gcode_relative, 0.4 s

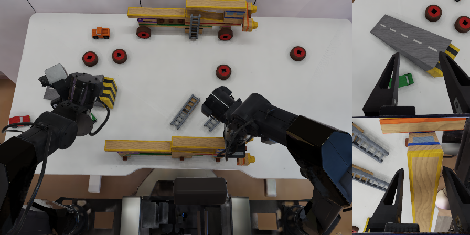R 200 -115 141, 0 1 -100, -100 2 0, 47. L 328 304 203, 68 34 -65, 48 -88 5, 47. Camera -1 33 954, 32 0 -95, 0 -100 0

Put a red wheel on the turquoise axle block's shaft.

T1 G91 G1 X1.8 Y-0.8 Z25.8 A-0.2 B0.2 C0.2 S47.3
T2 G91 G1 X0.0 Y0.0 Z0.0 A0.0 B0.0 C0.0 S47.3
